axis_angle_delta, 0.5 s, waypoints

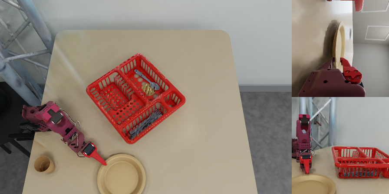R 211 -190 33, 72 -64 -26, 18 -18 97, 12. Camera 352 -380 912, 2 44 -90, 100 -6 -1

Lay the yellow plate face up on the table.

position: -0.2 0.1 -0.3; rotation: 0.63 0.70 -0.34 0.5; gripper: 2.2
